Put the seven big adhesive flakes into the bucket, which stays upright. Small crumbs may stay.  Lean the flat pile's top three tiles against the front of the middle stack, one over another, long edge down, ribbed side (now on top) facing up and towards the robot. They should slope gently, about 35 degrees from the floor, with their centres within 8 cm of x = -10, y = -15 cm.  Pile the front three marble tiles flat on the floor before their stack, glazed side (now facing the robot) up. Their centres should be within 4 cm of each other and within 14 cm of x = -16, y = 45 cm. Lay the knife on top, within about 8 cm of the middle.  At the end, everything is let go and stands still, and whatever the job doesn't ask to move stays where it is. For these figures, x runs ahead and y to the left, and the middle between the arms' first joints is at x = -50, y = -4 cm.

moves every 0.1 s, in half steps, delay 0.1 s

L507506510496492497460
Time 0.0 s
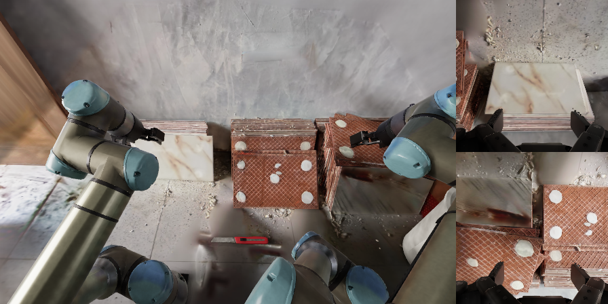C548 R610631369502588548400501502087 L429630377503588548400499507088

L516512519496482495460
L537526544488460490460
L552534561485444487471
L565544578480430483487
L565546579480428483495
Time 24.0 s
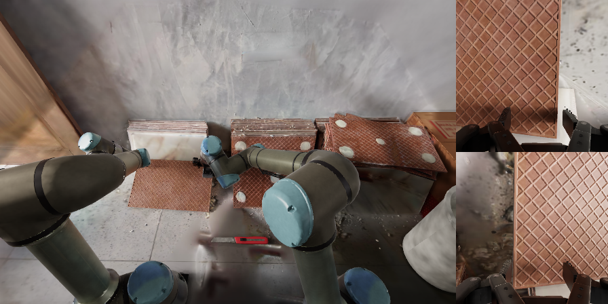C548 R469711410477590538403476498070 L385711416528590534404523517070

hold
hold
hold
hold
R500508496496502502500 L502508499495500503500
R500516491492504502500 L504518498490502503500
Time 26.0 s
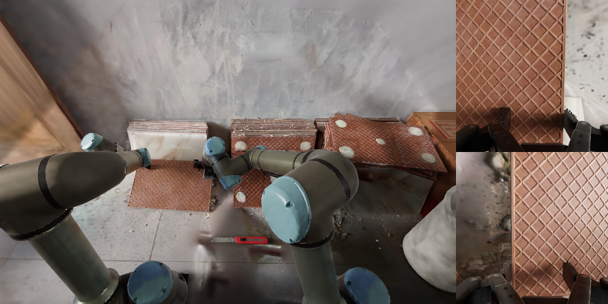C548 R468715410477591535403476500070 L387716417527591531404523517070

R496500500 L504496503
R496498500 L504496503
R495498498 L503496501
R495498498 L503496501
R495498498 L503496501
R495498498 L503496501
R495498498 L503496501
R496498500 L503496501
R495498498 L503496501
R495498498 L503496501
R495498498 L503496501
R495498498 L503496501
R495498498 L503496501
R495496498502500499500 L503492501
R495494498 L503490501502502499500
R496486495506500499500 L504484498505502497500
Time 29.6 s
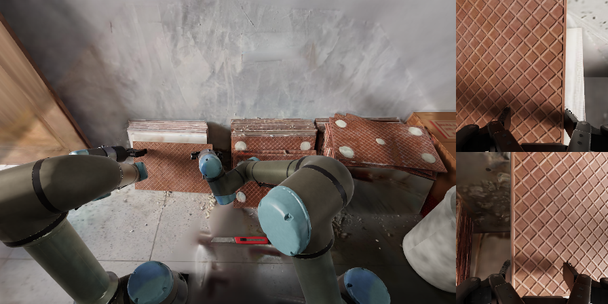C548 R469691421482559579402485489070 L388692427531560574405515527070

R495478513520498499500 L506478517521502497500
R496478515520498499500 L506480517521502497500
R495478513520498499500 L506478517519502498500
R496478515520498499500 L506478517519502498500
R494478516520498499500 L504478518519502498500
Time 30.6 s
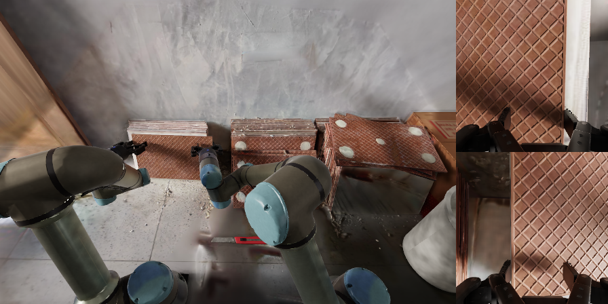C548 R469684428483538591402491485070 L388685434532537587405510530070

R496496500 L505494502
R495496498 L504496500
R495496498 L504496500
R495496498 L504496500
R495496498 L504496500
R495496498 L504496500
R495496498 L504496500
R495496498 L504496500
R495496498 L504496500
R495496498 L504496500
R495496498 L504496500
R495496498 L504496500
R503496496 L497494499
R511494495 L488494497
R518484469 L476484474
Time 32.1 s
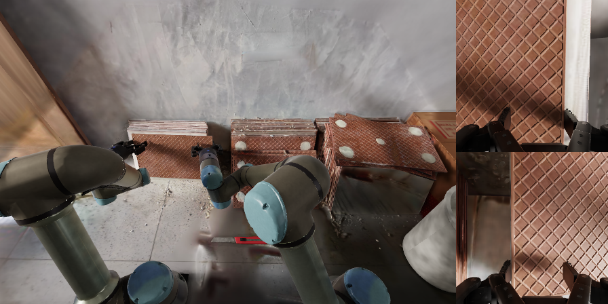C548 R470684427482537591402490484070 L388685434533537587406509532070

R523476447 L469478450
R531478400490516507486 L492462433495510509470
R541484373479530517486 L515452435489520519470
R552500350465550528486 L561440443480540536472
R553512349457560534500 L591436453474550548488
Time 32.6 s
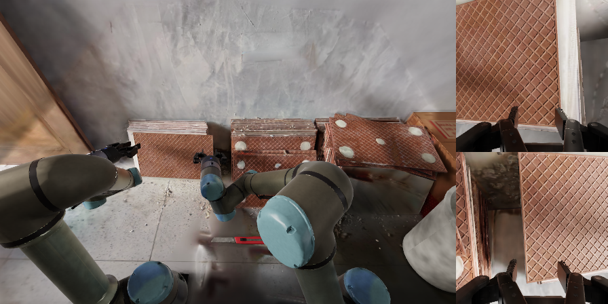C548 R478681406493546589402481502056 L388677422538546580409502542040

R554522347451568537500 L622432463470560557500
R555522348451566537500 L626434467470562557500
R560530355453566536500 L638444482468562558500
R562538358453566536500 L646452493470562557500
R568552367451568537500 L655466511471560554500
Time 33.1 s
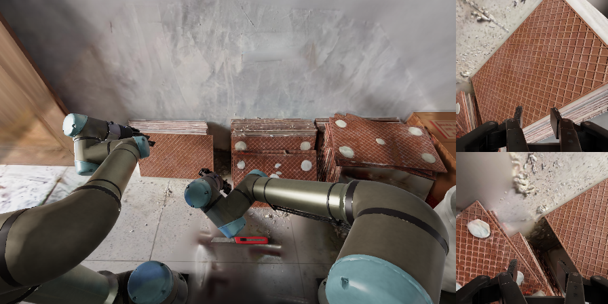C548 R490688372516577561427468560056 L418665416540581544443484581040

R571558372451566537500 L655474522472558552500
R576564378451568537500 L657482530471554550500
R575564379451566537500 L657484530471554550500
R572568383455564535500 L648494535474550546500
R569572386459560534500 L641502538478546542500
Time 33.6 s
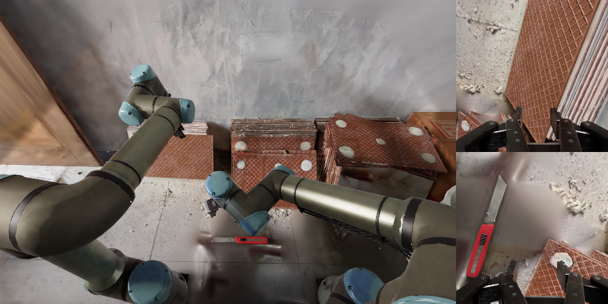C548 R507702344511598519477484596056 L454660422515598510490492599040

R557578408469544524500 L613526545484532530500
R546582426477530518500 L593542550489522519500
R529568455489516510500 L560544542494510510500
R520552468492510506500 L543534533496506506500
R509524487 L518516514
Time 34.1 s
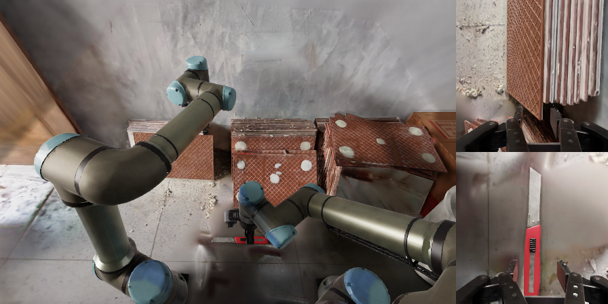C548 R516718329500600501502499600056 L473668431500600500507500600040

R504512494 L507506505
hold
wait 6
L499518498
L498536496500502500500
L498552496
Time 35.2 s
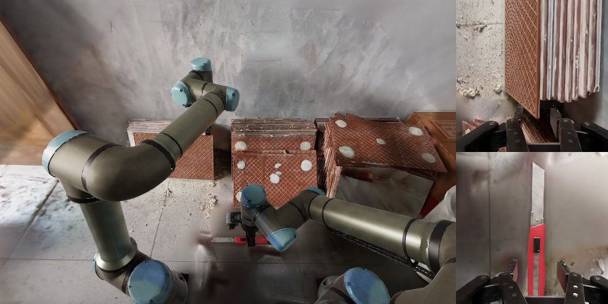C548 R517719328500600500502500600056 L474672431500600500508501600040

L499552498
L499540494
L499526489
L499508480
L499498476
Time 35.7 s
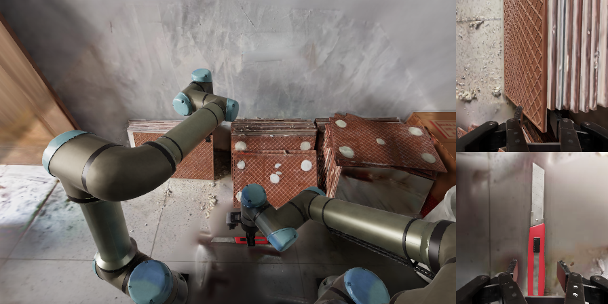C548 R517719328500600500502500600056 L474679429499600499508501600040

L499494465
L499494461
L490496452
L480494450
L446496448
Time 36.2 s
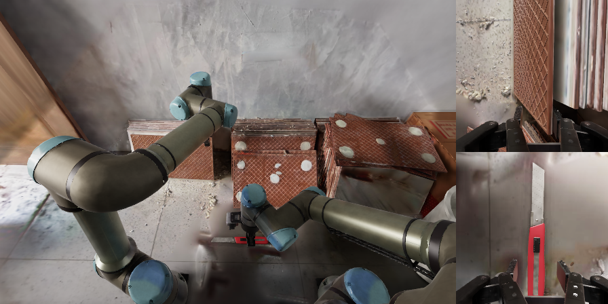C548 R517719328500600500502500600056 L472678420499600500508500600040

L420496454
L383500470500500500484
L369498486502500499484
L358500491502500499486
L362500487
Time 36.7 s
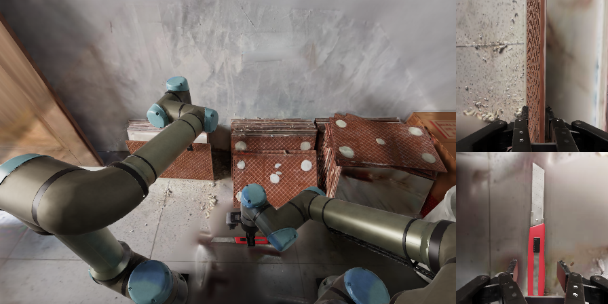C548 R517719328500600500502500600056 L447677413500600500509500600024

L382502486
L400500491
L433500495
L456498497
L484500499500500500476
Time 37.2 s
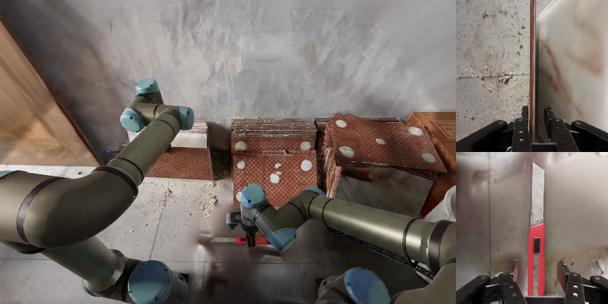C548 R517719328500600500502500600056 L427677411500600500509500600024

L491500500500500500476
L498500501500500500478
L498500501500500500492
L498500501500500500492
L498500501500500500492
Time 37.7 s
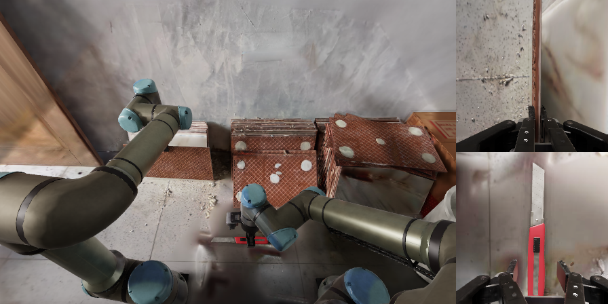C548 R517719328500600500502500600056 L427677411500600500509500600008

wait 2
L497482499
L497466495
L485454465500486500492
L473454435500476500492
L454472391500460500492
L447486372502454499492
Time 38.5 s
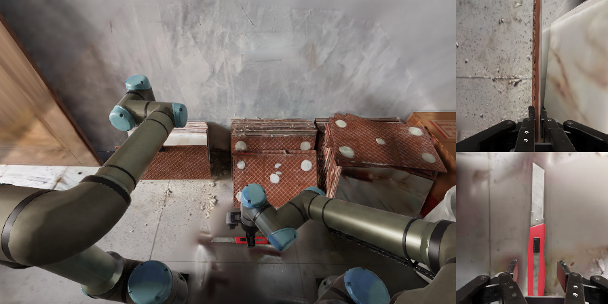C548 R517719328500600500502500600056 L422669401500600499496501600008

L444500367502438499492
L448496381502430499492
L462498414500422500492
L473498440500422500492
L483500461500420500492
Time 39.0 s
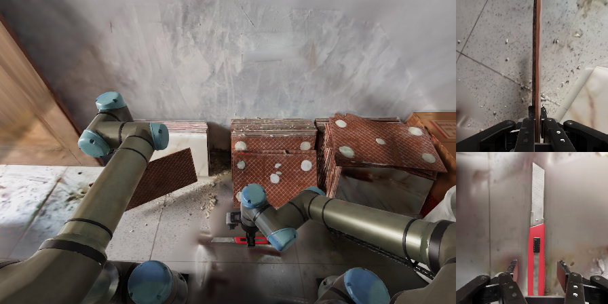C548 R517719328500600500502500600056 L411669377500600500444500583008

L483500461502420499492
L484498463502420499492
L485498465502420499492
L486498467500420500492
L486500467500420500492
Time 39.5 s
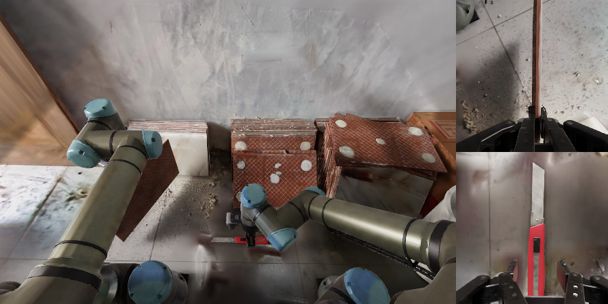C548 R517719328500600500502500600056 L407669368500600500406500534008

L491500473499422503492
L494500478498422505492
L502500486495422509492
L506500490495420509492
L510500493494422510492
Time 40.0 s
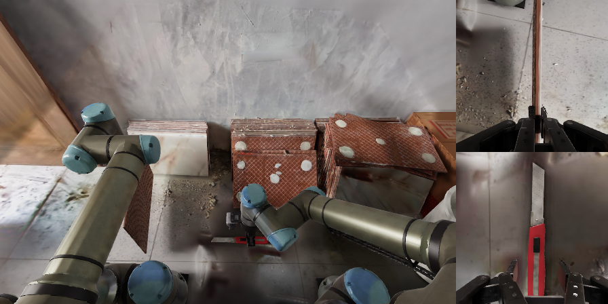C548 R517719328500600500502500600056 L406670364496600496404495472008

L511500495494422510492
L511500495494422510492
L511500495495422512492
L509500491493422512492
L507502488490422512492
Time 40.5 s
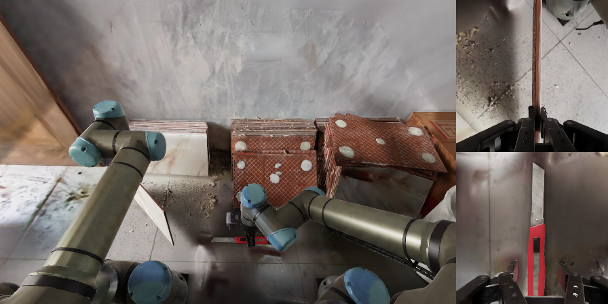C548 R517719328500600500502500600056 L408670362493599487439485422008

L502508468479426512492
L499514447470430512492
L492522424463442511492
L489528414463450511492
L489526427474472506492
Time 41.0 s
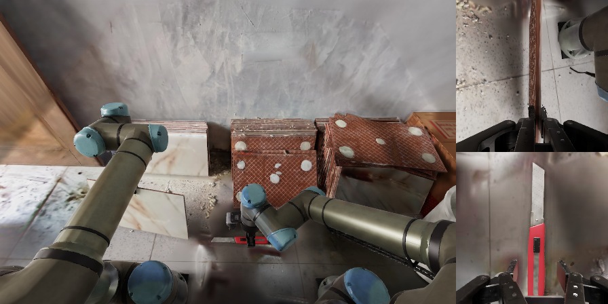C548 R517719328500600500502500600056 L407673349495593462487462408008

L493524444486486503492
L498512472
L500504487
hold
hold
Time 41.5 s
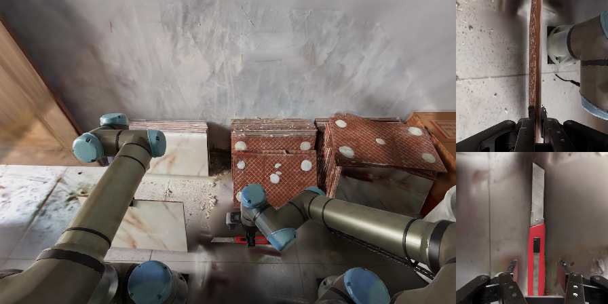C548 R517719328500600500502500600056 L406676342497590456493456410008

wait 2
L501508497
L500518496501500502492
L500524496
L501520497
L500512500498500501540
L500506500498500501540
L502516526494500501540
